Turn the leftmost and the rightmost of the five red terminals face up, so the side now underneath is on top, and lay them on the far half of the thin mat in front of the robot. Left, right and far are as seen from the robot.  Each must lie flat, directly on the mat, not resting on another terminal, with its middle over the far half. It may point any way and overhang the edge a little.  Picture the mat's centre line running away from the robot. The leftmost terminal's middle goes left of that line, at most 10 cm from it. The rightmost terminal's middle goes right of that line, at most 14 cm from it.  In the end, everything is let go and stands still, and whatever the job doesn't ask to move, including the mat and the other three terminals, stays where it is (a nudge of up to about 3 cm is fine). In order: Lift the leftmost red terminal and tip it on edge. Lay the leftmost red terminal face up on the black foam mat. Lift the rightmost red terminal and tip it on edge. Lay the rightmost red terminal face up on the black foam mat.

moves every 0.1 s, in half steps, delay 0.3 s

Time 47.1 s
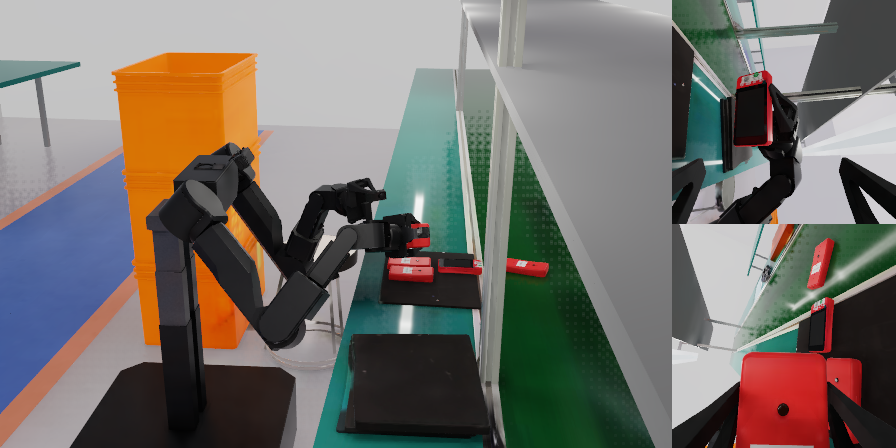C521 R552663669569520569507594465061e466698608 L526658695555494417489401500099e470721764

R487474515517496493490 L494494476
R489474511517496493490 L498494476
R491476513518496495490 L500494474
R491480515514496495490 L502498478e510492499
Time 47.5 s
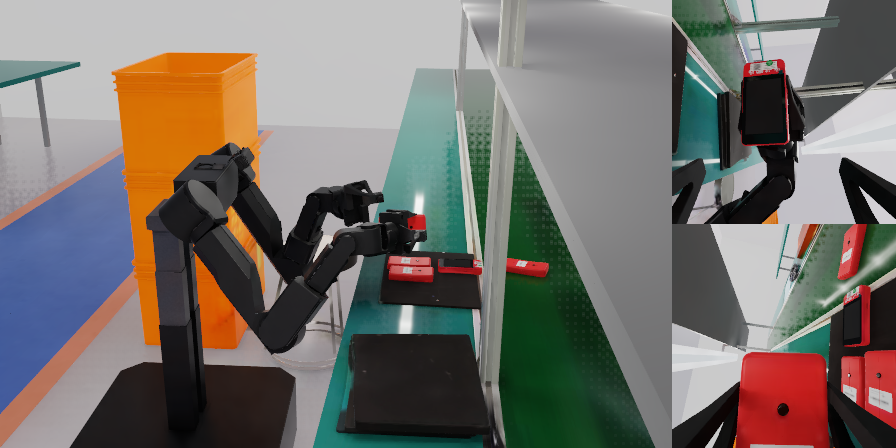C521 R550659670568506573509598483061e465705615 L525658691555493416488401500099e470721761

R493480511512498495490 L507496481e514490503
R493482509512498495490 L504494480
R493482511512498495490 L509496487
R493484511508498497490 L505496488
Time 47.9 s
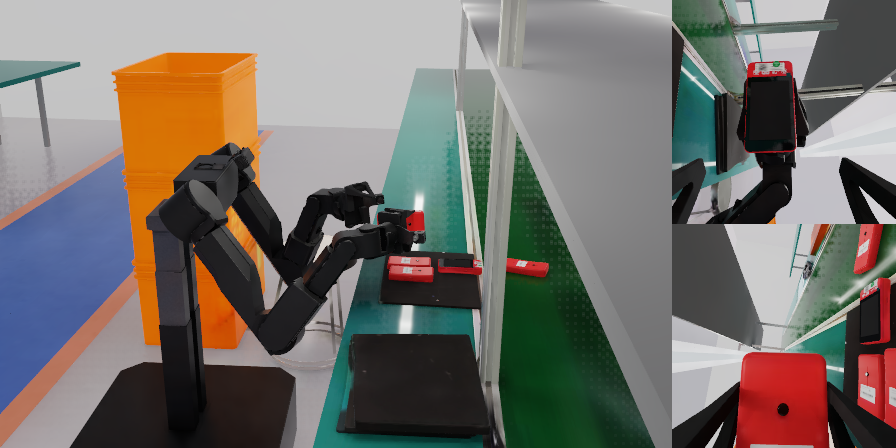C521 R549657671567498574511599494061e464708618 L525658687554492416488401502099e471721760

R493484509506498496490 L503494490
R492484507504500496490 L502494494
R495486508 L500494494e511492507
R493486511 L500494494e509492507
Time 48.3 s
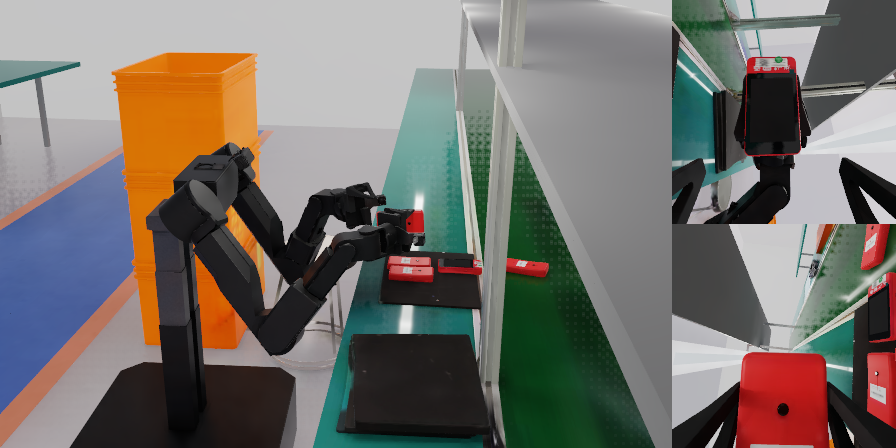C521 R549656671567495574510599498061e464710620 L526658686554493416489401501099e472720759

R493486511 L498496494
R493486509
R493486509
R495486508
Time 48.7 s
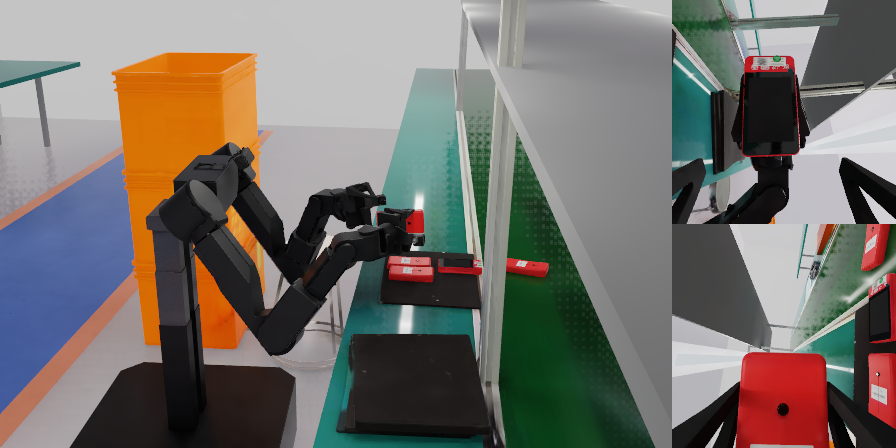C521 R549656671567495574510599498061e464710621 L526657685554492416488401502099e472719760

R496490506
R498492504
R498492502
R498492502
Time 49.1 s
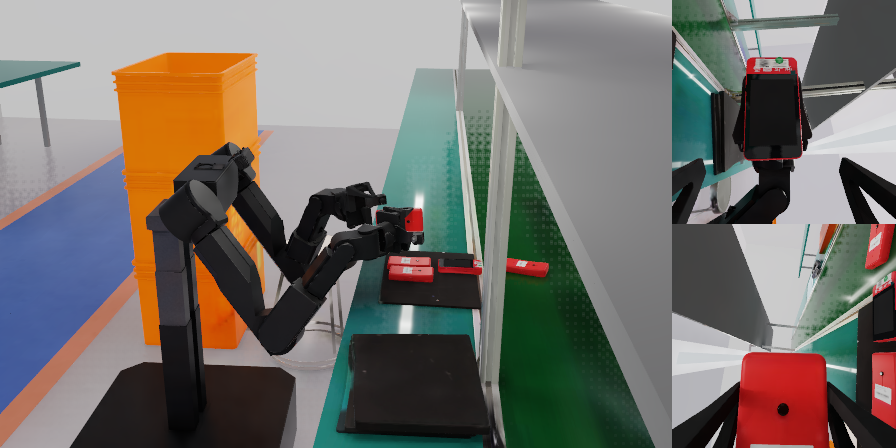C521 R548656672567494574511599498061e464710621 L526657685554492416488401501099e473719760

R498492502
R498492502
R498494502
R498496502
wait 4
L502500500
L504498498
L507498491
L513498483
L518500471
L521498462e521484486
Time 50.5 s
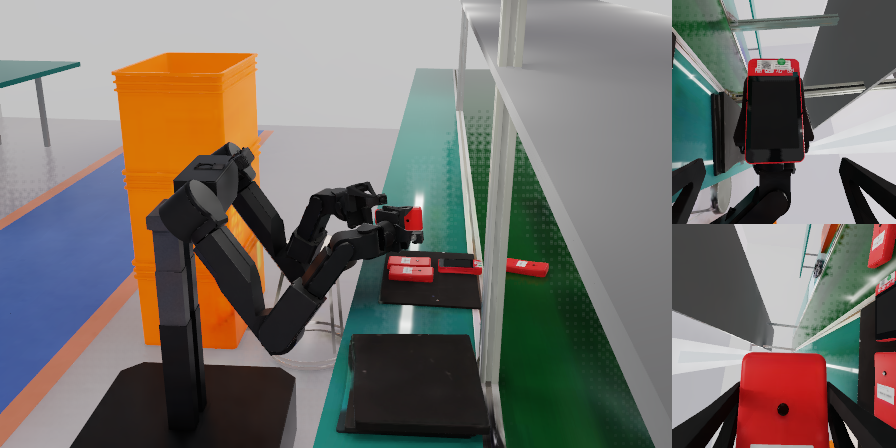C521 R548655672567493574512599499061e464710621 L527657685554492416488401501099e474718760

L523496456e523480482
L516494453
L515498461
L507496463498504504500
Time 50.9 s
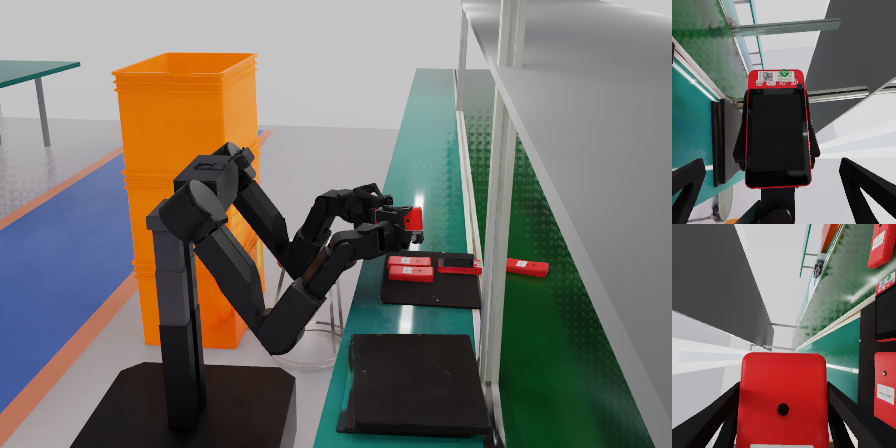C521 R548655672567493574512599499061e464710621 L532657680555493417487401500099e476716759

L502496476
L499492482e510490499
L495494486496502500460e506494504
L493496490500504500460
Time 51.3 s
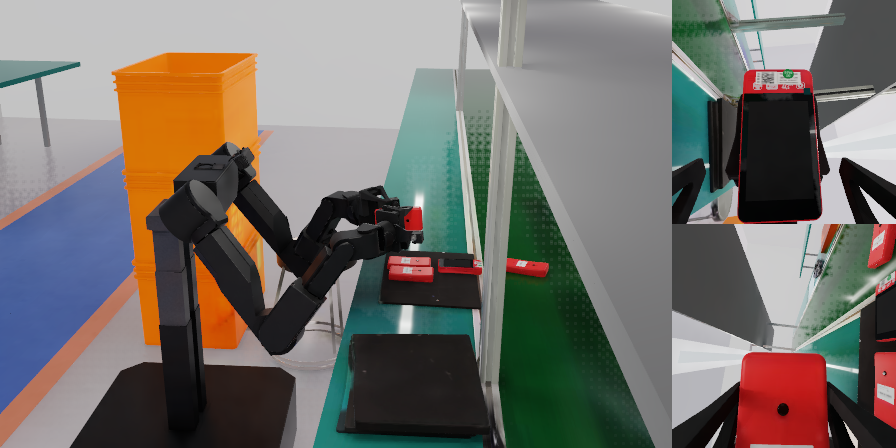C521 R548655672567493574512599499061e464710621 L535657675555494417488401500099e479713757

L502502500500500500460
L500500500500500500460
L500500500500500500460
L500498502498500500460
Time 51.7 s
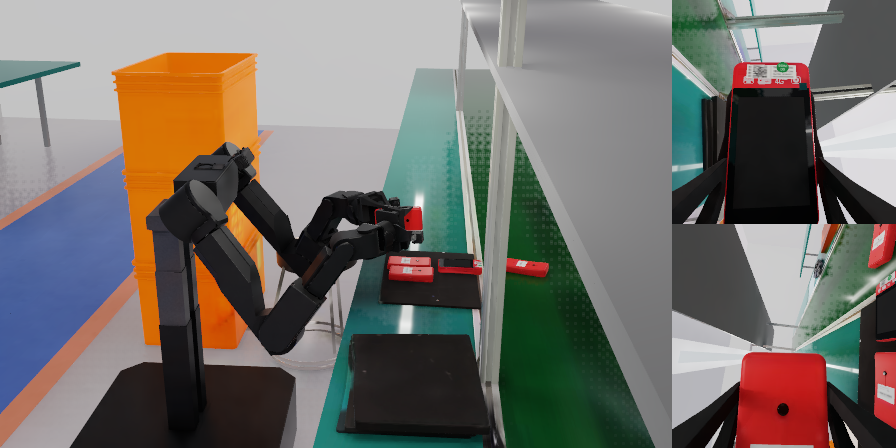C521 R548655672567493574512599499061e464710621 L534656673554493416488401501061e480713756

L500498502500500500460
R502502502500498500540
R502502502500498500540
R502504500500500500535
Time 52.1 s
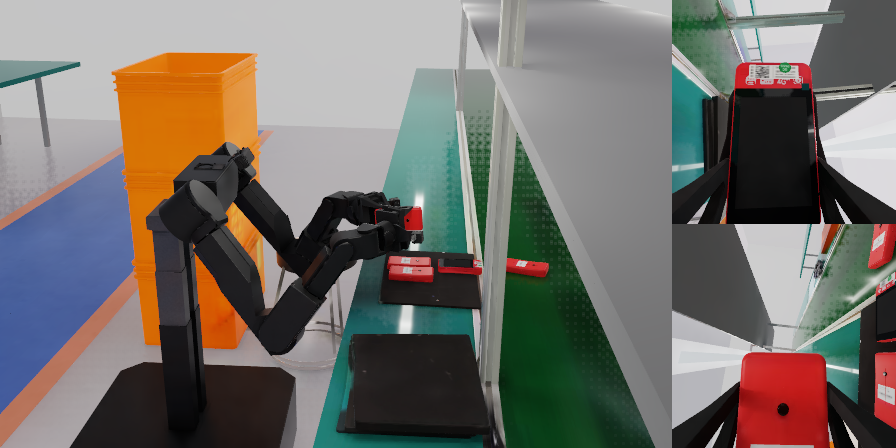C521 R548655672567493574512599499061e464710621 L534656673554493416488401501061e480713757

R502504500500500500515 L496494500
R504504500 L496492500
R504504500 L496492500
R504506500 L496494500
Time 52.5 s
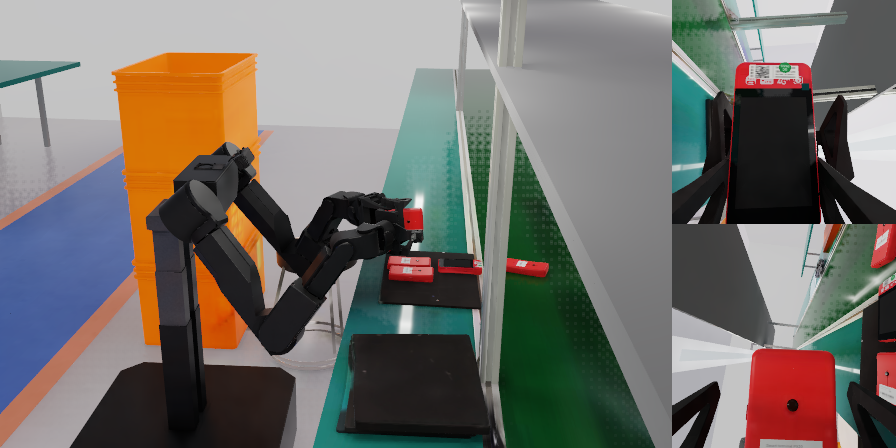C521 R548654672566492574513599499099e464710621 L535657673554494416489401500061e480713757

R504506500 L496494498
R504504498 L496494500
R502504498 L496494500
R501506490 L496494500
R501506482 L498494500
R499506460 L498494498502502498490e511488517
R496508444 L500494498504502498490e518482523
R494512422496506504500 L506494502514502493490
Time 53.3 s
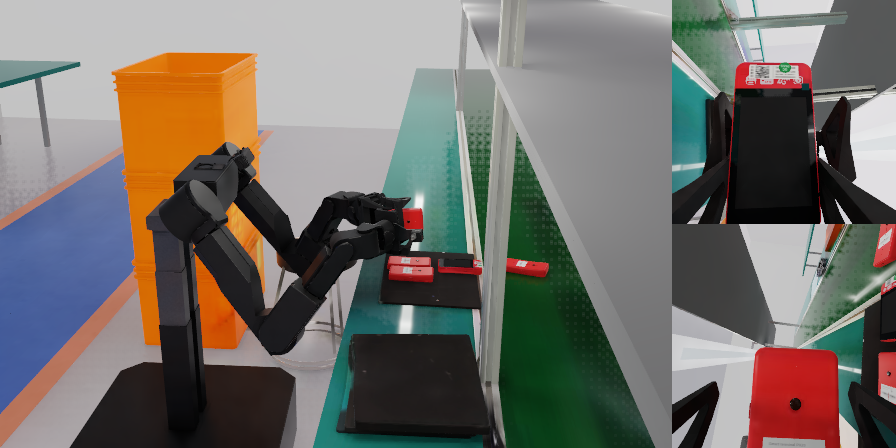C521 R547654672566491575514599500100e463710620 L535657673554494416489401500061e481712758

R492516418498504504500 L508498497516504493490
R495516438 L506496498512504495490
R499520436498504506500e479502482 L512498497518506495490
R495518430498502506500e478502480 L518500497525506492490
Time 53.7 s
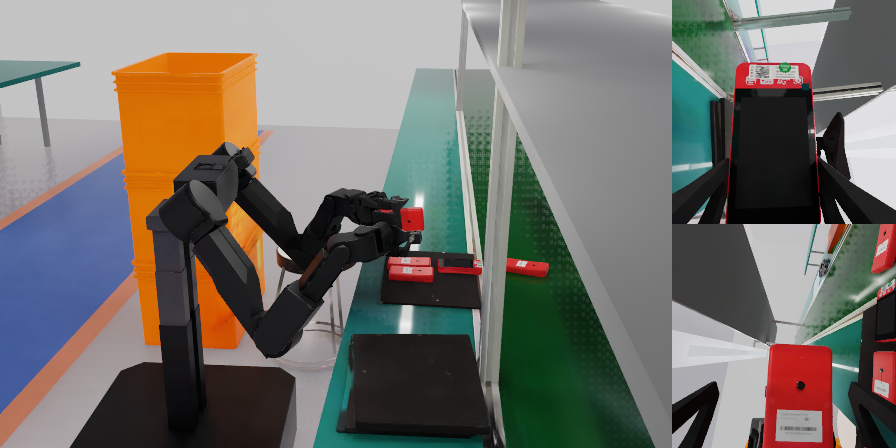C521 R544652661565490576516599500100e461709616 L536657673553498415486401493061e485707762

R503516434500506506500 L518496501519502491490
R501520436498506506500 L524496498523504490490
R497518436498504506500 L528506494533508491490
R498518442500504506500 L546496499537504485490
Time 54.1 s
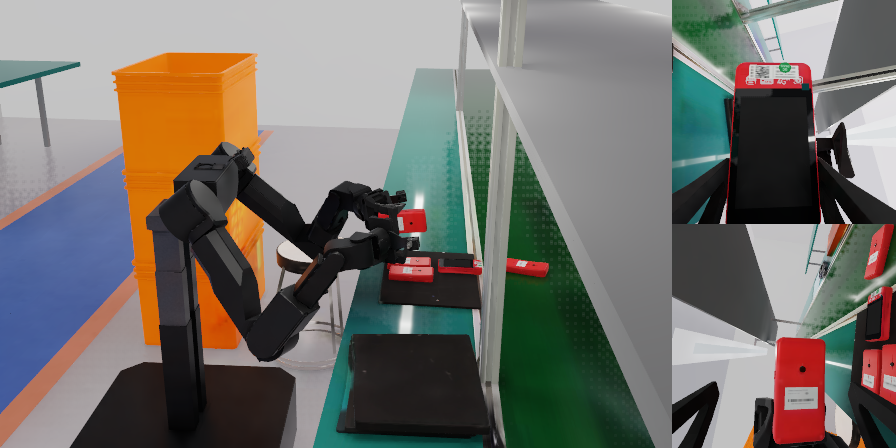C521 R542652651565491575515599499100e457709611 L538656672550507413481404481061e492698766

R502516452e485502489 L548494500535504485490
R502518476 L548506498535506489490
R507516483 L548512496537506489490
R506518494 L552520500537504487490
